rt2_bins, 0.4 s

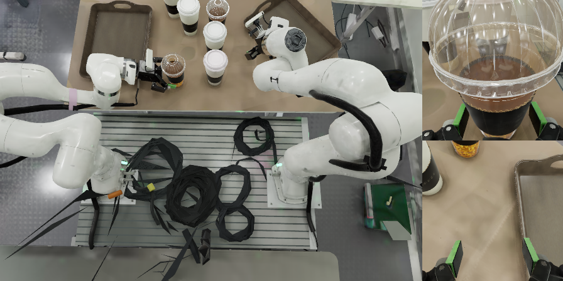R 476 -223 97, 49 19 -85, 59 -79 17, 82. L 361 113 45, 3 -94 -35, -100 -3 0, 83. Camera -202 -28 1102, 26 -1 -97, 1 -100 1

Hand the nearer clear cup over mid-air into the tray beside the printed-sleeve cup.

0 128 128 128 128 128 128 2 128 127 128 128 128 128 137
